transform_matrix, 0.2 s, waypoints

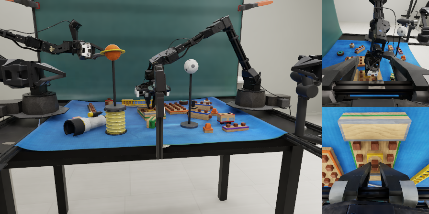R 35 4 45, 26 5 -96, -18 98 1, 12. L -1 185 287, 0 -100 -5, -100 -1 4, 56. Camera -979 107 274, 96 -14 -22, -15 -99 0
right matrix: -0.950 -0.179 0.257 0.035 -0.170 0.984 0.054 0.004 -0.262 0.008 -0.965 0.045; gripper: 0.012
left matrix: 0.045 -0.999 0.003 -0.001 -0.049 -0.005 -0.999 0.185 0.998 0.045 -0.049 0.287; gripper: 0.056

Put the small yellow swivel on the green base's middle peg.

right matrix: -0.949 -0.180 0.258 0.034 -0.172 0.984 0.053 0.004 -0.264 0.006 -0.965 0.047; gripper: 0.024
left matrix: 0.045 -0.999 0.003 -0.001 -0.048 -0.005 -0.999 0.185 0.998 0.045 -0.048 0.287
